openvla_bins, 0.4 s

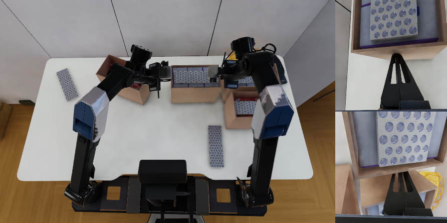R 219 -137 846, -26 3 97, -1 -100 3, 0. L 1 -132 853, 72 2 69, 2 100 -5, 0. Camera 861, -2 -38 -92

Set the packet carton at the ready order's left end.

128 129 129 128 128 128 0 122 130 130 128 128 128 0
